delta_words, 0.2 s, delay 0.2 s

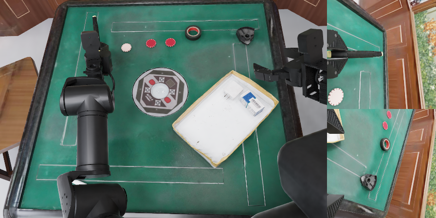R 281 730 516, -37 59 72, 89 0 46, 108. L -277 777 623, -24 50 83, 97 16 19, 15. Camera 848, -5 90 43, 100 6 0

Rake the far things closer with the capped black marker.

L right 32 down 29 near 35 tipnear 7 ccw 9 tipright 11 close 15
